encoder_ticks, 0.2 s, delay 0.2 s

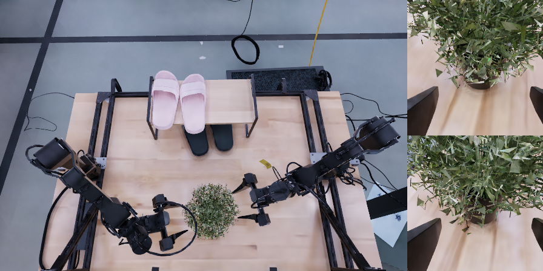R joints 27 87 26 32 12 7, -141 -101 100, -20 85 -48, 97 23 -1, 79. L joints -44 103 47 9 -48 -39, -185 90 98, 20 -85 -48, -97 -24 1, 79. Camera -293 3 1050, 40 1 -92, 0 -100 -2
2356,3042,2339,2412,2180,2131,79,1549,3220,2584,2146,1502,1605,79

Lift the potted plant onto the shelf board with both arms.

2338,3120,2383,2447,2161,2117,79,1586,3258,2596,2202,1530,1647,80
